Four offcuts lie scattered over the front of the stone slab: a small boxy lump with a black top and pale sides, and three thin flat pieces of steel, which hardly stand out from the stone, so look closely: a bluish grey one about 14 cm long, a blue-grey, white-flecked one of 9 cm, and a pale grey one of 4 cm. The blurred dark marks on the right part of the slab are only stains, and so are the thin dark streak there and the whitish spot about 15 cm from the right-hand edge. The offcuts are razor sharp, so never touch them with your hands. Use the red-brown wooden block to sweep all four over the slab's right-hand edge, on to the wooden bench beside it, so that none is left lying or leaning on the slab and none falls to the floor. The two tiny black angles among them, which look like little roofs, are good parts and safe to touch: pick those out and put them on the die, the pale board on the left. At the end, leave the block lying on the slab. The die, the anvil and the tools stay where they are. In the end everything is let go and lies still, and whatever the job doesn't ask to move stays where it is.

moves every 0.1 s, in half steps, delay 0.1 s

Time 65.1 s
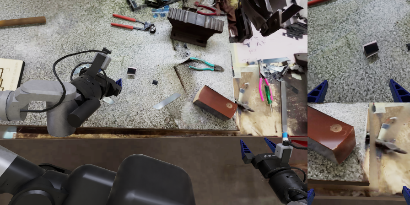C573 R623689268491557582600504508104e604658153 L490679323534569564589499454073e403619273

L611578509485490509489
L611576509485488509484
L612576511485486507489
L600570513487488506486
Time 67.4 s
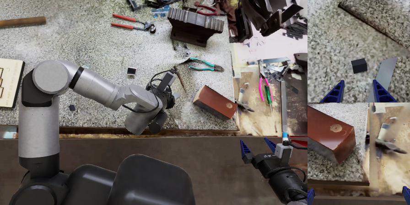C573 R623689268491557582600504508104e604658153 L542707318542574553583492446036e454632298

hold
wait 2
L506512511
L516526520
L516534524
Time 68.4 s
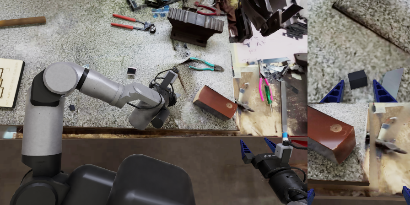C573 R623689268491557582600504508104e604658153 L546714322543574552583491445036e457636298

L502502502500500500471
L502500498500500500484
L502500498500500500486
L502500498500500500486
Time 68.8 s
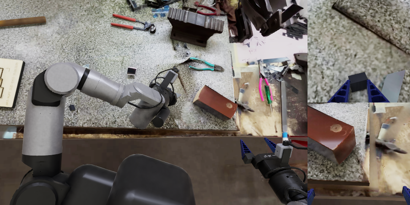C573 R623689268491557582600504508104e604658153 L546714323543574553583491445022e457636298

L500500500500500500486
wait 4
L496478501
L492458499
L462436504502496500490
L432430506500494500490
L400444507502492500490
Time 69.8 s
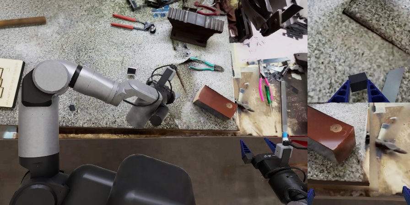C573 R623689268491557582600504508104e604658153 L540706323541574553584491447022e450631298

L383462506502492500490
L371486504500492500490
L369498504500492500490
L367504502500492500490
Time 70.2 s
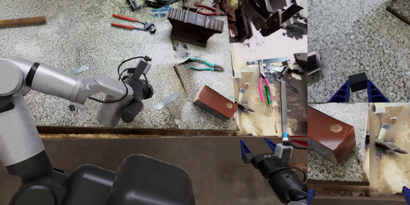C573 R623689268491557582600504508104e604658153 L515699325538574556588491453022e428626292

L368502502500492500490
L368504502498490500490
L369502504498490500490
L367502504500490500490
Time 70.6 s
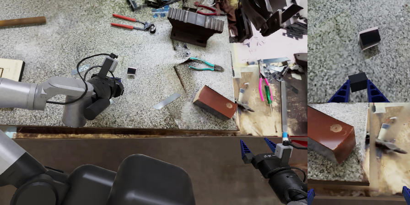C573 R623689268491557582600504508104e604658153 L488699326534574558590491458022e404624277

L367502504500490500490
L367504504498490500490
L366502509500488500490
L364500509500488500490
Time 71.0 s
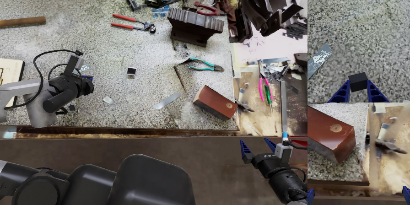C573 R623689268491557582600504508104e604658153 L460699327530574560593492463022e388624254

L363500507500488498490
L362500511500488498490
L362500511500488500490
L360498512500486500490
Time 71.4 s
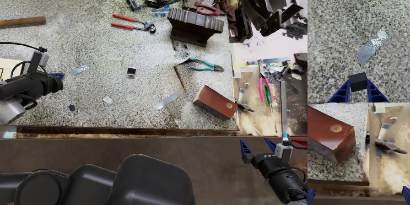C573 R623689268491557582600504508104e604658153 L433699328527574561595491469022e383623234

L360500510500486500490
L362502511502486500490
L366504511502488500490
L386516507500492500490
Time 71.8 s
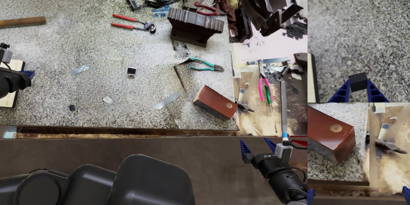C573 R623689268491557582600504508104e604658153 L406700330523574563597491476022e383625226

L404526508
L434536505
L456540503
L482530503
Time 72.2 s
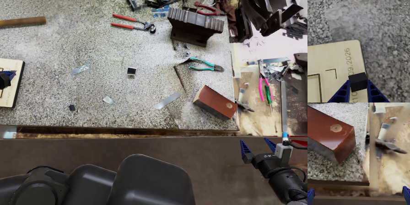C573 R623689268491557582600504508104e604658153 L388706331521574564597491478022e381631225

L494518503
L502506502
hold
hold
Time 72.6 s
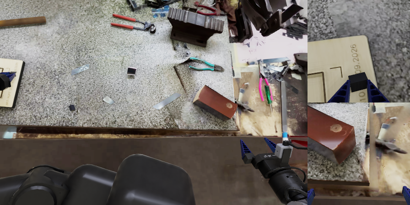C573 R623689268491557582600504508104e604658153 L387709331521574564597491478022e380633226

hold
L500502500500500500514
L500502500500500500509
L500500500500500500506
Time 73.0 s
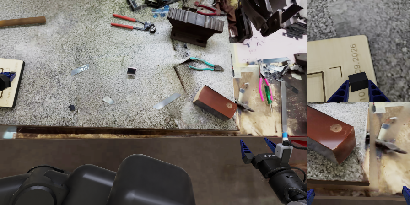C573 R623689268491557582600504508104e604658153 L387710331521574564597491479028e380633226

hold
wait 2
L502476500
L504454497
L529446481495516507500
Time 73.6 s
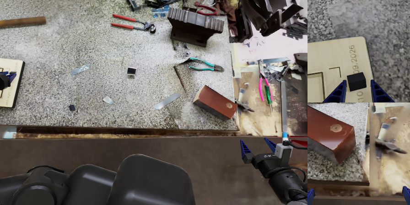C573 R623689268491557582600504508104e604658153 L388706331521574564597491478031e381632226

L559450464490532514500
L590464446489544516500
L610480432485550519500
L619492427483552519506
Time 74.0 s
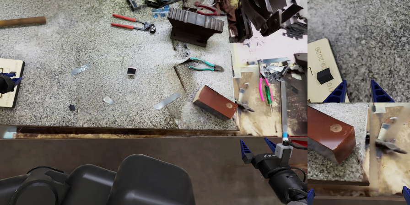C573 R623689268491557582600504508104e604658153 L402698322528581552590498456031e381629223

L622496429485554519506
L619508427485554519506
L619516427483554519500
L604530434485548519500
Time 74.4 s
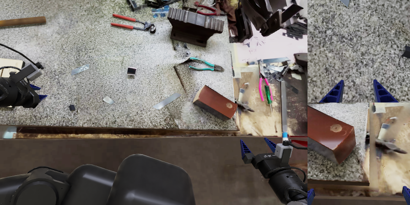C573 R623689268491557582600504508104e604658153 L427698307532590530566501425038e382627228

L588538444489542516500
L556534460490530510500
L532526476493518505500
L510514490496508503500
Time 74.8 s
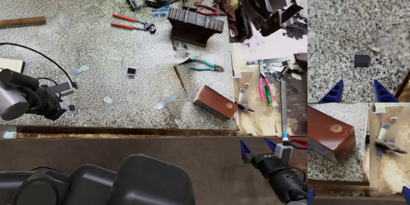C573 R623689268491557582600504508104e604658153 L442704298529595515544501410039e383625239

L503506495
hold
hold
L504520501
L507538505500502500500
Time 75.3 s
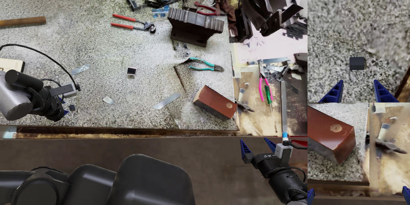C573 R623689268491557582600504508104e604658153 L443706297528595514542500409039e384624241

L509542503
L509540503
L506528501
L504518497
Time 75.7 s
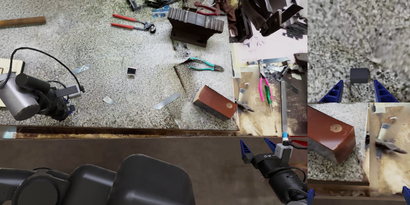C573 R623689268491557582600504508104e604658153 L445714298529595514541500409039e384624245

L502508500500500500468
L500502498498500500468
L500500498498500500482
L500500498500500500487
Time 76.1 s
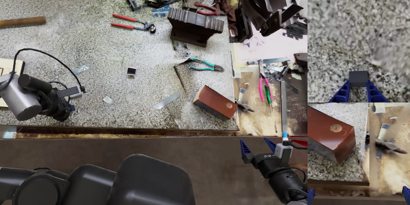C573 R623689268491557582600504508104e604658153 L445715298529595513541500409021e385624246

L500502500500500500487
L500502500500500500487
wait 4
L496480501500498500490
L492458501500494500490
L463436521502474500490
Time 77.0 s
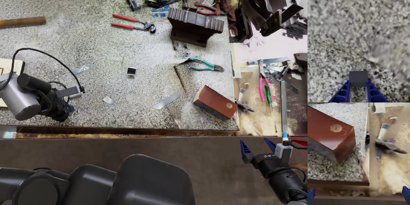C573 R623689268491557582600504508104e604658153 L444713298528595512543499409021e384624245

L434428530502454500490
L404444543504444501490
L386462548504440499490
L374482548502438500490
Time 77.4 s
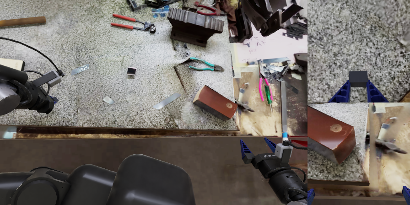C573 R623689268491557582600504508104e604658153 L432702303523595520566500425021e383624236

L374494546500436500490
L376502544500438500490
L376502544500440500490
L393516537500462500490
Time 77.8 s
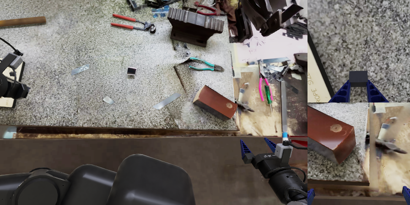C573 R623689268491557582600504508104e604658153 L406700312512595529592500462021e383624232

L412528531502486500490
L440540518
L462542513
L485530507
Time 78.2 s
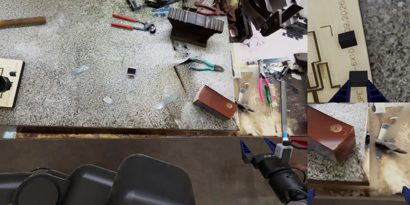C573 R623689268491557582600504508104e604658153 L388706318507595531598500478021e383625235

L496518503
L502506502
hold
hold
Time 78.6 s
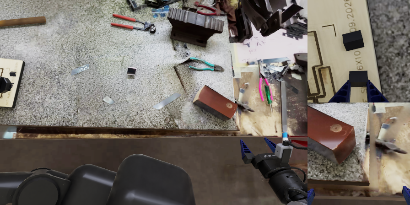C573 R623689268491557582600504508104e604659153 L386710319507595531598500478021e383625237

hold
Re499528508
Re499556518
R498498502e498568527
Re497570533
